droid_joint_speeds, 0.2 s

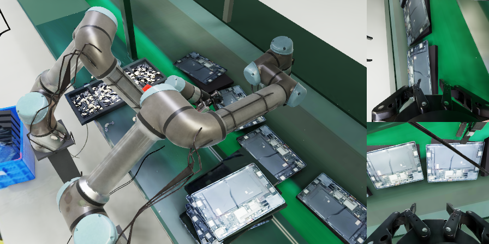R joints 91 -36 41 -110 -93 14, 899 -164 154, 26 -4 -96, 23 97 2, 87. L joints 53 -48 106 -191 -76 -104, 715 11 34, 68 -20 -71, -68 21 -71, 57. Camera 34 -684 1096, 36 52 -77, 83 -56 1

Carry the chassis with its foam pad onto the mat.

[0.17, 0.35, -0.30, -0.02, -0.08, 0.20, 0.01, 0.00, 0.00, 0.00, 0.00, 0.00, 0.00, 0.35]
